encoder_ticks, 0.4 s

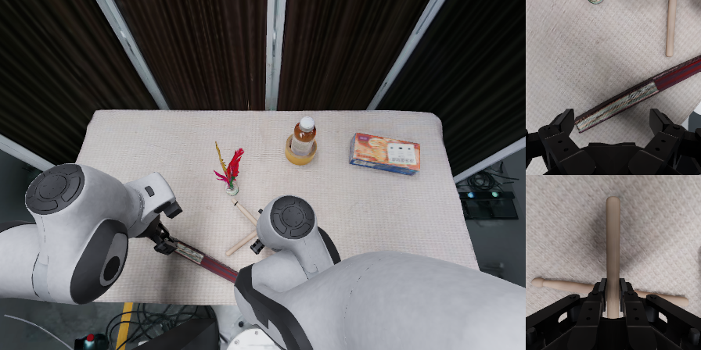R joints 12 5 16 -161 4 172 115, 350 -61 58, 9 8 -99, -70 72 0, 14. L joints -15 -19 8 -164 -1 148 3, 359 187 152, 5 -7 -100, -82 -57 0, 85. Camera 229 -38 788, 37 -2 -93, -3 -100 1
2182,2101,2234,214,2091,4007,3357,14,1872,1831,2134,181,2032,3735,2079,85

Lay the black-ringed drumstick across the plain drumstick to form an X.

2196,2127,2214,217,2065,4029,3377,0,1874,1831,2133,181,2034,3733,2079,85
